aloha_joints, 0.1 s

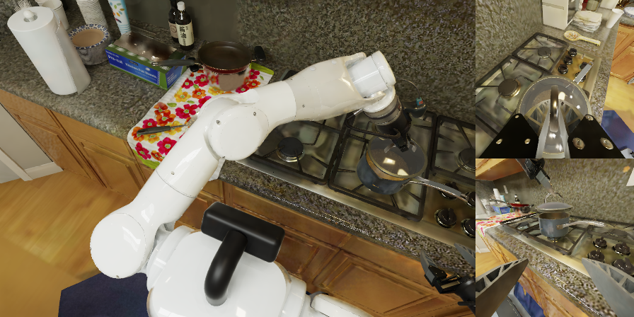R joints 105 -37 -165 -102 107 -42 55, 335 -427 120, 77 54 -35, 57 -82 0, 86. L joints 146 107 -135 -41 -132 45 -27, 557 -271 205, 30 -57 -77, -89 -46 0, 13. Camera -99 -67 886, 51 24 -83, 42 -91 0
[2.548, 1.874, -2.357, -0.708, -2.295, 0.777, -0.472, 0.15, 1.837, -0.648, -2.879, -1.782, 1.861, -0.740, 0.967, 0.99]

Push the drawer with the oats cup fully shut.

[2.549, 1.865, -2.355, -0.724, -2.296, 0.764, -0.465, 0.00, 1.838, -0.648, -2.879, -1.782, 1.861, -0.739, 0.967, 1.00]
